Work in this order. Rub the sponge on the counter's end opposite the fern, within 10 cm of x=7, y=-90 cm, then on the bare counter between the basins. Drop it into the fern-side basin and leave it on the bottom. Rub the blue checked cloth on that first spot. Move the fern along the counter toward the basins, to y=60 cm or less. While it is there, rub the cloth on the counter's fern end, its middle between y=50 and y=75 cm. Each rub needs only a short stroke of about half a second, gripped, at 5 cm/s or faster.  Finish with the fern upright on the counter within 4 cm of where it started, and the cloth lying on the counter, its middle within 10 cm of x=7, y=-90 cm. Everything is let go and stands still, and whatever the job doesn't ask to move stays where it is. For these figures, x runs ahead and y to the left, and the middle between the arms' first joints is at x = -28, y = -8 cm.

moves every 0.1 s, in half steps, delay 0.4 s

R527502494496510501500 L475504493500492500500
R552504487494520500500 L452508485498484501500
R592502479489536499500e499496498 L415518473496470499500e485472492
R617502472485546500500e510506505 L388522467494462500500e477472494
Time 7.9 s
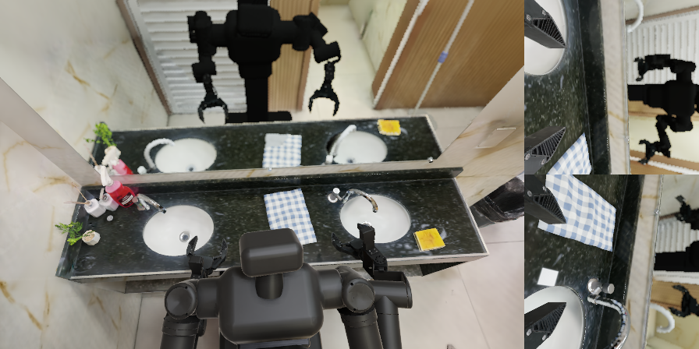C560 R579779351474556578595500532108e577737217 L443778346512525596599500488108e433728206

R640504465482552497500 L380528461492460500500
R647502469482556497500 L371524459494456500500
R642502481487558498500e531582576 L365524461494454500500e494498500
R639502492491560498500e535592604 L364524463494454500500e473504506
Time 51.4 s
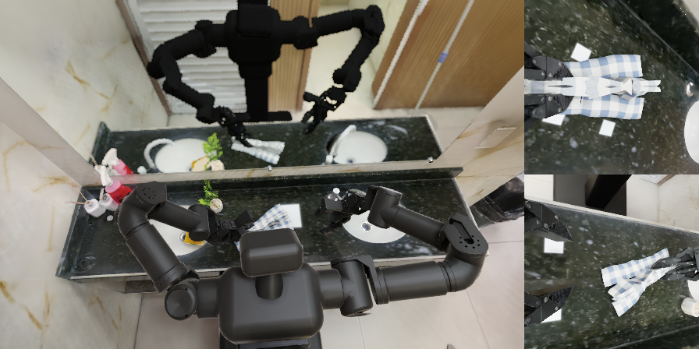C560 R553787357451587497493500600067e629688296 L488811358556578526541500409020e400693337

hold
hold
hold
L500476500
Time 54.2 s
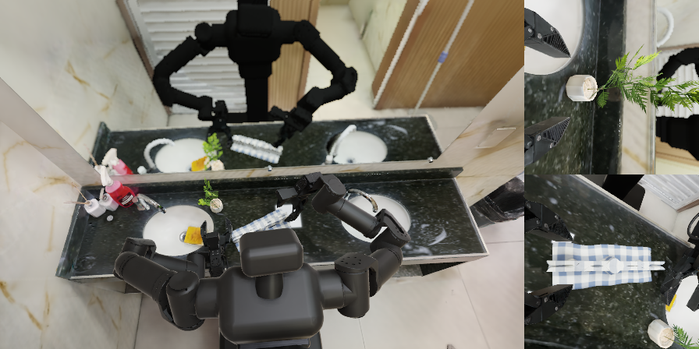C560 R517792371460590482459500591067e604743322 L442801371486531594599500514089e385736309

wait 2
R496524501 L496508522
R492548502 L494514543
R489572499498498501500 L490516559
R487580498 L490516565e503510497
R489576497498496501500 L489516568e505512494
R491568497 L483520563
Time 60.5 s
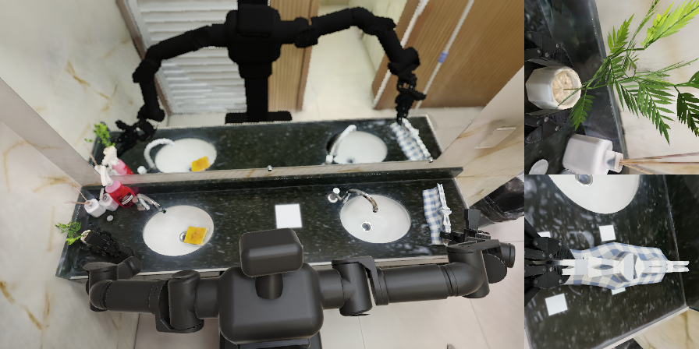C560 R695806349507589545599500483007e631693288 L293809354413530540542500591059e373728285

R496506499 L504506501
R496506499 L504506501
R496506499 L504506499
R496506499 L502506499
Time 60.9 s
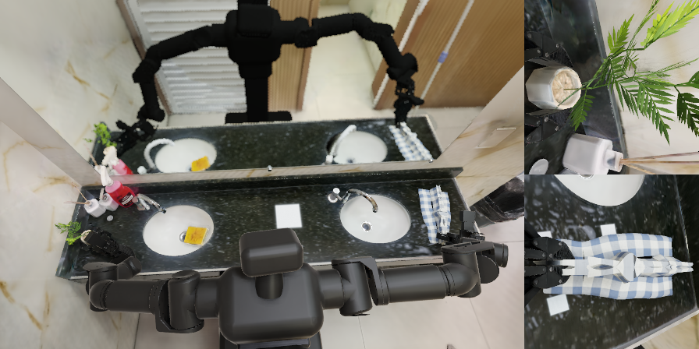C560 R696812349508589544599500483007e631699289 L293809354413530540542500591059e373728285

R496506499 L502506499
R496510499498500501517 L504506499499500498530
R496514499498500501517 L504506499499500498530
R494514500499500502540 L518494490500500500524
R494514502499500502531 L530482481501498502509
R493518504499500502540 L555474469
R492522507499500502531 L576468461
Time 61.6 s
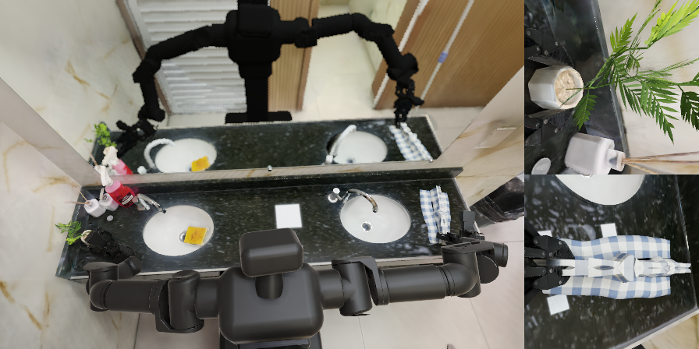C560 R697812349508589544599499483014e631700289 L294810354414531540542499591071e373727285

R492524507499500502539 L585468456
R492526507501500502527 L585468456
R490526507501500502527 L564474464
R492524507499500502516 L546480472
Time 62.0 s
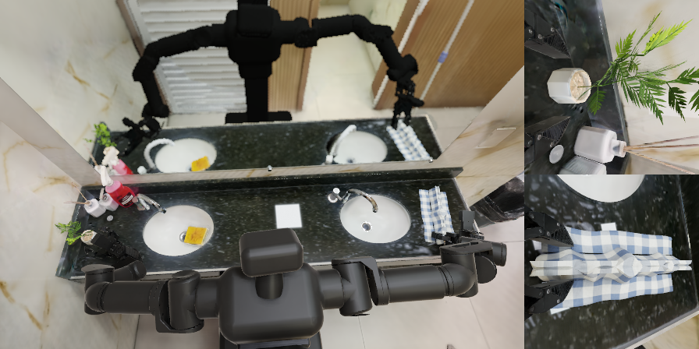C560 R697814350509590544598499483059e631702289 L304807351413530540542500591087e372724282

R492522507499500502513 L520488484
R493516506501500502507 L502496493
R490490501 L494494495
R488466495 L495494497
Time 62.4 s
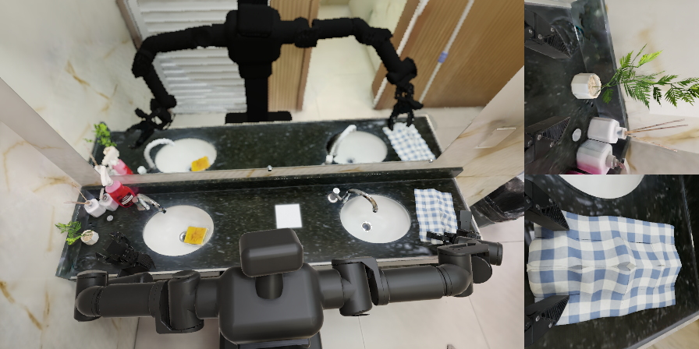C560 R697817351509590544598499483098e631706290 L319801343414531540542500591087e370718278

R485430486 L493494498
R481404478504500499500 L493494498
R465396460512502497500 L495496497
R451400446515504495500
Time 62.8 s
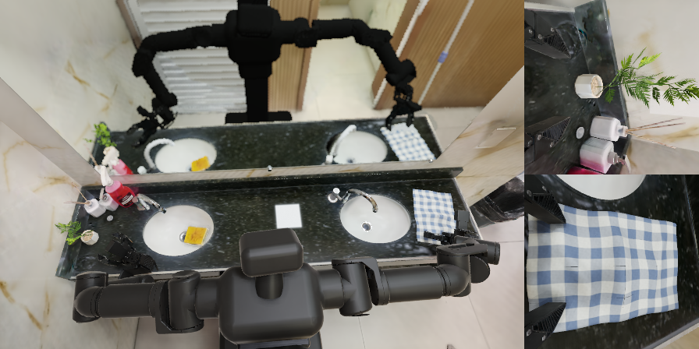C560 R695818352507590543598500483108e630704290 L322801342414531540542500591087e370718277

R444412439514506498500e464380471
R447416449516506497500e460400472
R460438456510504497500
R469454467508504500500
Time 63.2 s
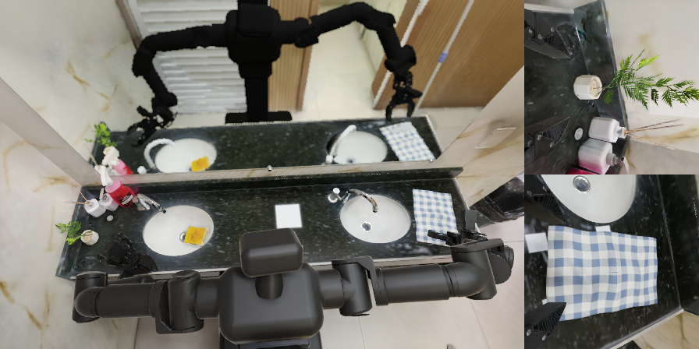C560 R689800347509587549598500482108e629683285 L321801342414531540542499591087e370718277

R485472492506502500500
R498488499
R502494506
R502494506
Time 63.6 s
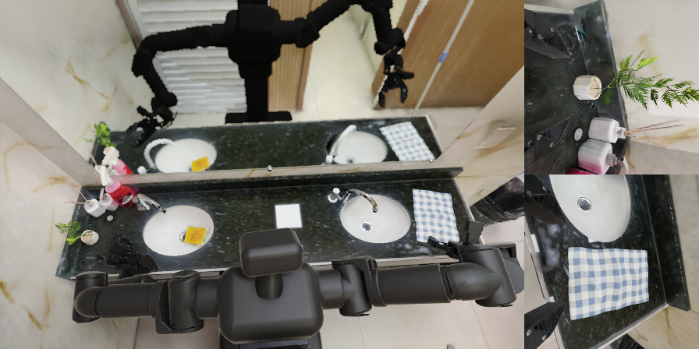C560 R680785337512582556598500479108e622665280 L321800342414531540542499591087e370717277

R502494506
R502494506
R501496504
R501496504
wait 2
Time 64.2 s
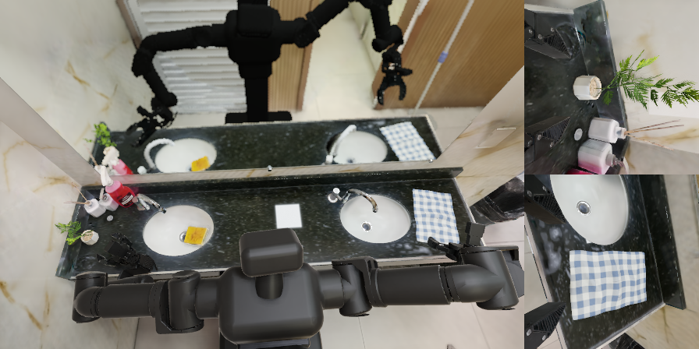C560 R679783336512581557598500478108e621663278 L321800342414531540542499591087e370717277

hold
hold
hold
hold
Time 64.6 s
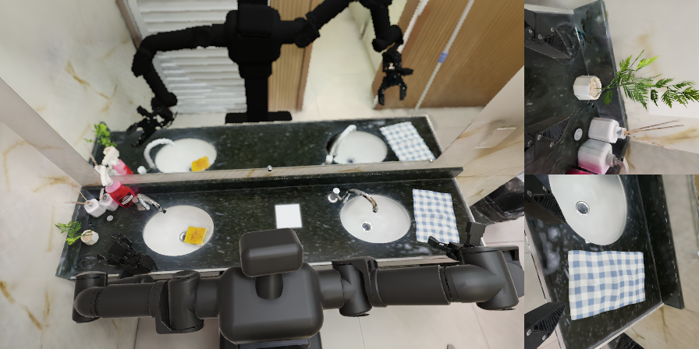C560 R679783336512581557598501478108e621663278 L321800342414531540542499591087e370717277

hold
hold
hold
hold
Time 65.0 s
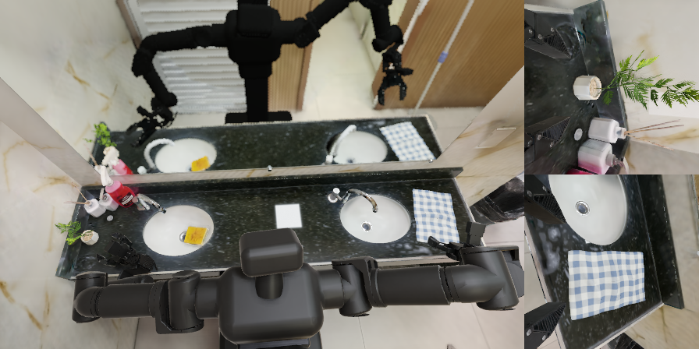C560 R679783336512581557598501478108e621663278 L321800342414531540542499591087e370717277

hold
hold
hold
hold
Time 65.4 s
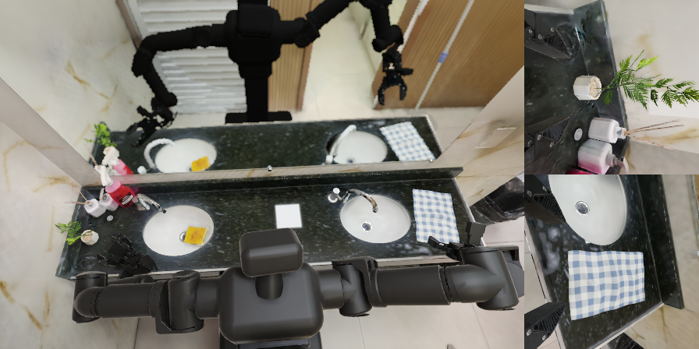C560 R679783336512581557598501478108e621663278 L321800342414531540542499591087e370717277

done
